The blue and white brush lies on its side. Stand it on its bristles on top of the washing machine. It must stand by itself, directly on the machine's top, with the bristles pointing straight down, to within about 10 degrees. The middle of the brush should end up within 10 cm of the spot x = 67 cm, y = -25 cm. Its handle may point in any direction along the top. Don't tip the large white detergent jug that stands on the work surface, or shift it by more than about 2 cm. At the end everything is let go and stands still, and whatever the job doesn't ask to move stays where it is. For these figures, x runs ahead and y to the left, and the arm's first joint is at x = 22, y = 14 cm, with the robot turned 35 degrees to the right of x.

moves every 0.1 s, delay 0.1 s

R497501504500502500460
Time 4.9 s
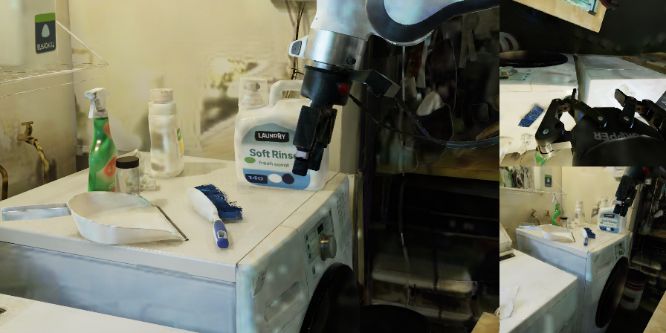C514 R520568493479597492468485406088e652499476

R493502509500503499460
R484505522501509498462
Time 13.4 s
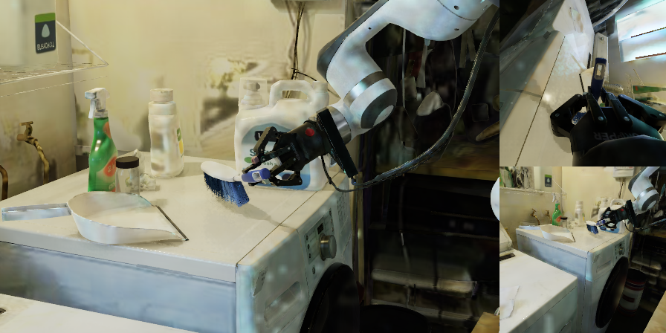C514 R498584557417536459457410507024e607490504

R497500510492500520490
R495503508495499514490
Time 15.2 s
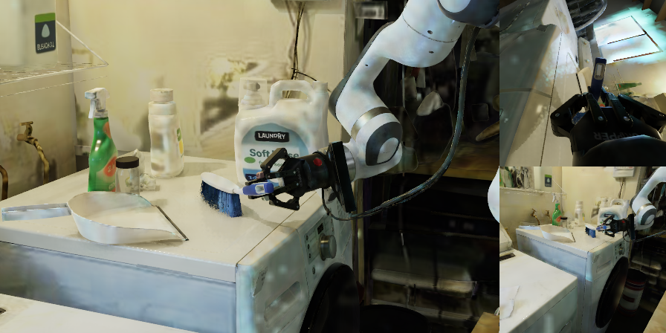C514 R498592559411514456477404516024e598495517

R498500500
hold
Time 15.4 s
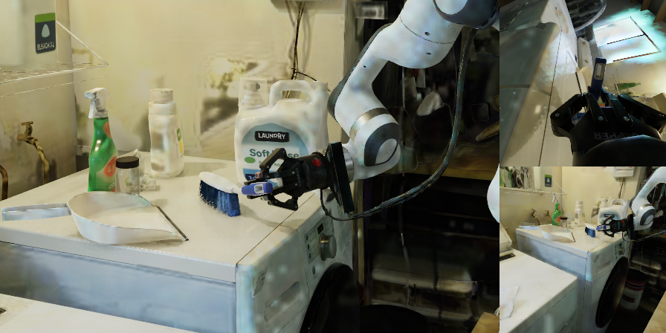C514 R497592560411513456478404516024e597495518

R500500498
hold
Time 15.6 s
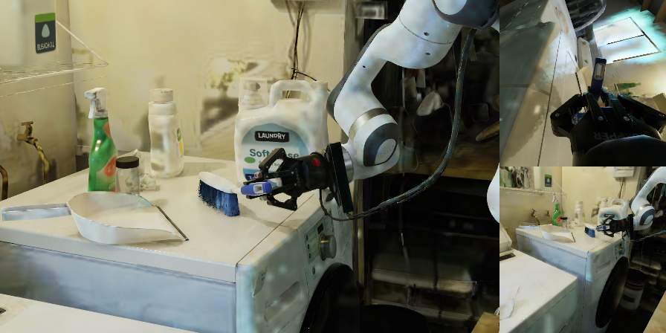C514 R497592560411513456478404516024e597495518

hold
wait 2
R501500499500501500526
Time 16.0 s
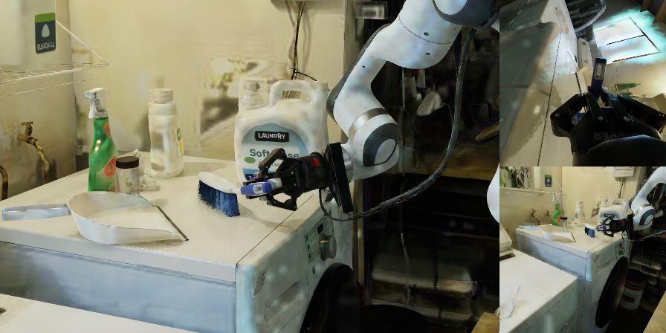C514 R497592560411513455478404516024e597495518

R501500499500501500526
R501500499500501500526
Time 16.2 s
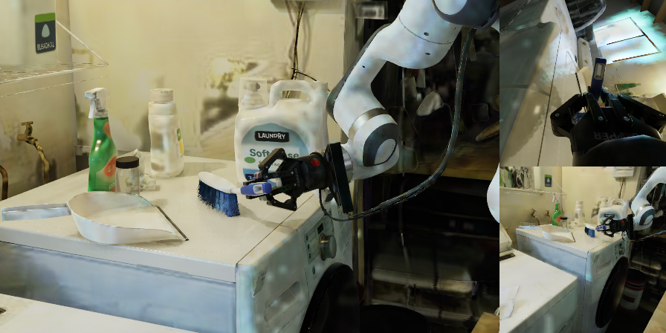C514 R497592560411513456478404516028e597495518

R501500499500500499519
R502500499500500499510
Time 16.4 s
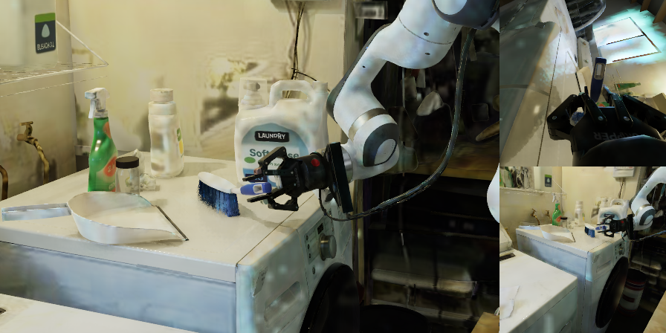C514 R497592560411513456478404516044e597495518

hold
hold
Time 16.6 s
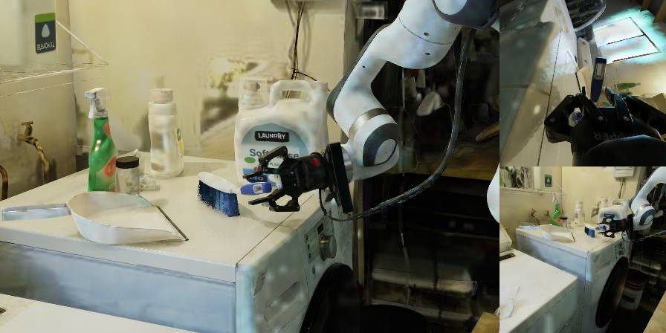C514 R497592560411513456478404516050e597495518

hold
hold
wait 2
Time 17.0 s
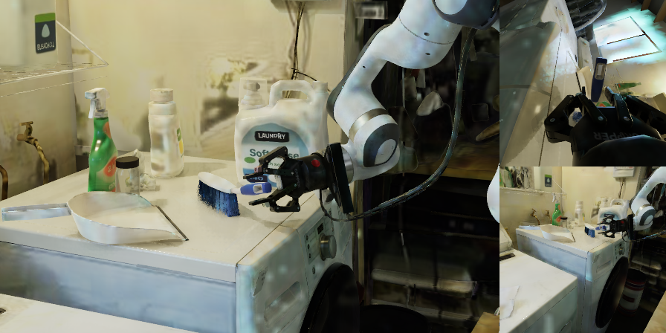C514 R497592560411513456478404516050e597495518

hold
hold
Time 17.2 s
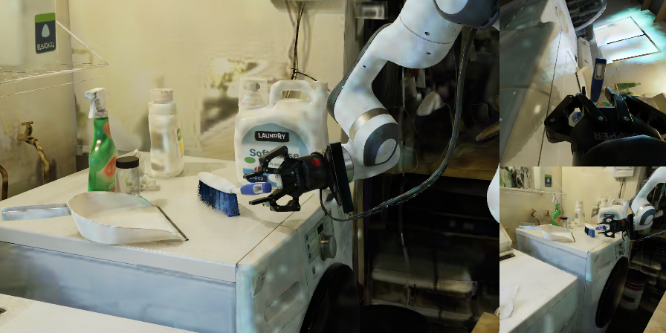C514 R497592560411513456478404516050e597495518

R505500501500500500538
R510499504500500500538
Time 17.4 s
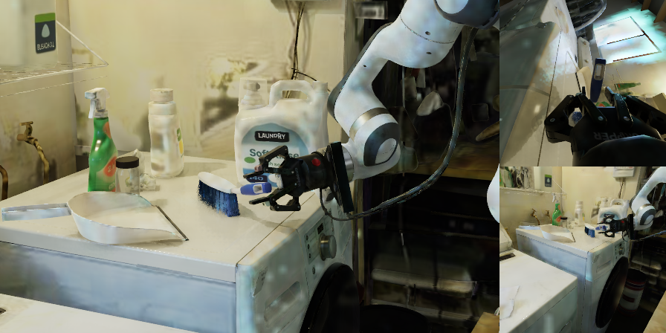C514 R497591560411513456478404516052e597495518

R523496511500500500535
R535492517500499500526
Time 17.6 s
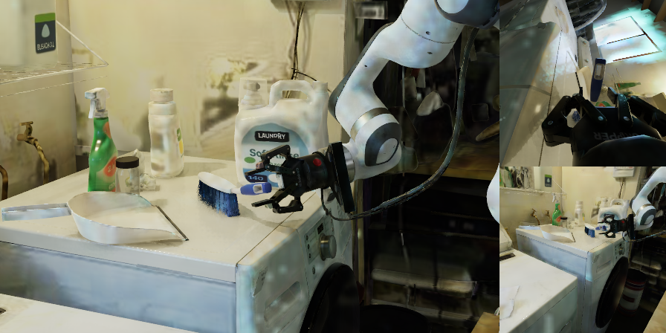C514 R498592560411514457478404516066e598495518

R542486519500499500517
R543482519499499501509
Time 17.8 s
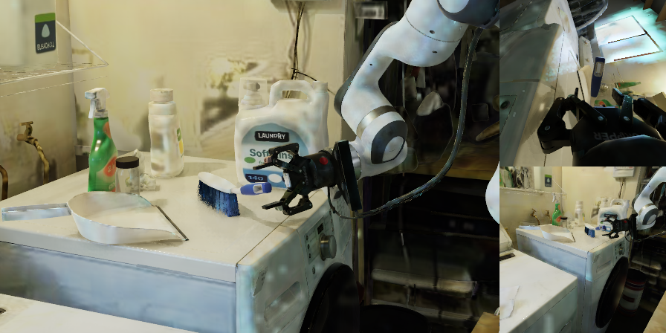C514 R503591563411515457477404515083e599495518

R533482513
R523485507
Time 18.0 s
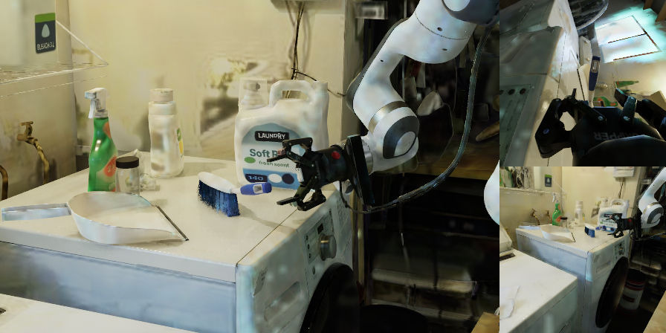C514 R511589568411515458477404514087e602494517

R512490501498498501500
R506494497498498501500
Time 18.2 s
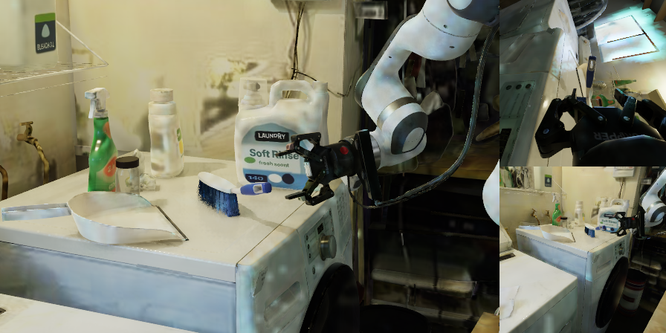C514 R513587569410515458477404514087e603493517

R503496496498498501500
R502497496498498501500
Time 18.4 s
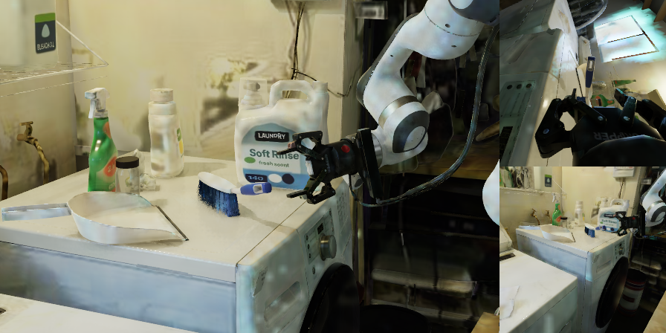C514 R513587569411515458477404514087e604493516

R502497496498498501500
R502496497498498501500
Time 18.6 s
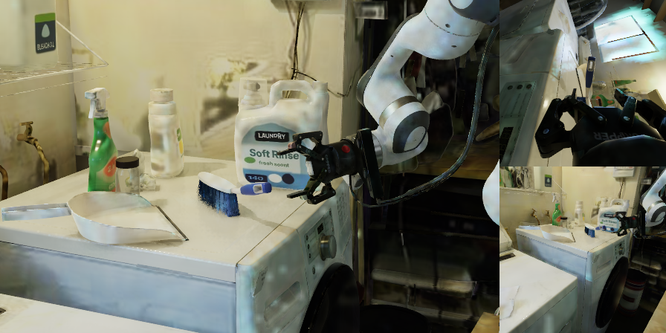C514 R513587569411515458477404514087e604493516

R502497498
R502498500
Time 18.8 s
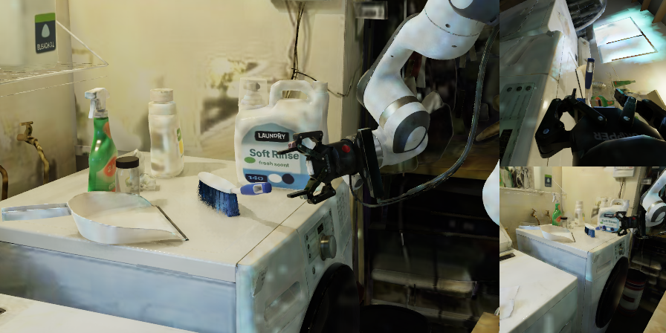C514 R514586568411514457477404515087e604493516

hold
hold
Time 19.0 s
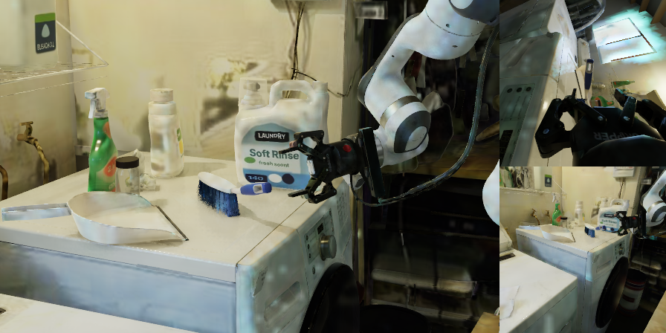C514 R514586568411514457478404515087e604493516

hold
R498501500
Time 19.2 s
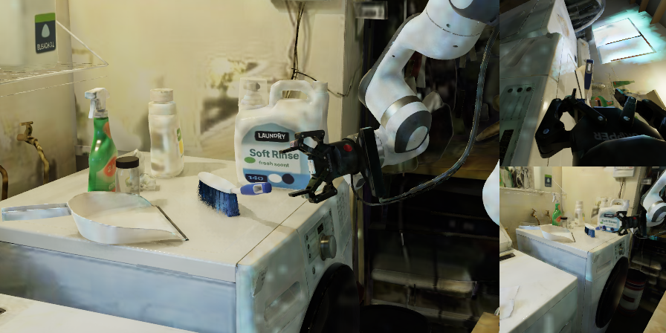C514 R514586568411514456478404516087e604493516

R498501500
R498501501
R498501501
R499501501
R499501502
R499501502
R499501502
R499501501
R499502501
R500502501
R500502501
R500502501
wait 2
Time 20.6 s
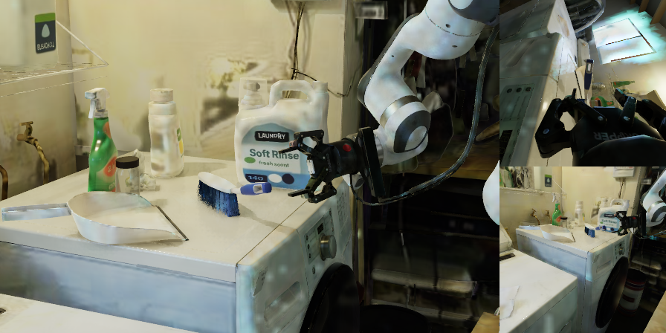C514 R514586568411514456477404516087e604493517

hold
hold
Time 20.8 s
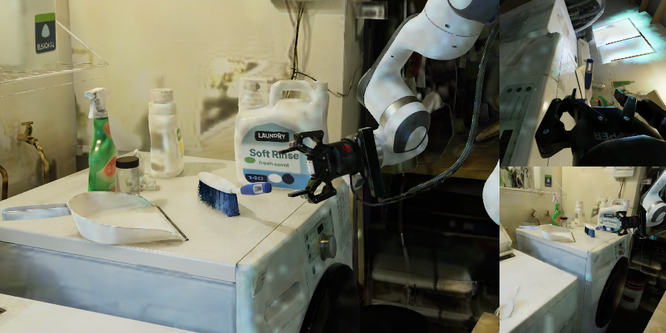C514 R514586568411514456477404516087e603493517

done
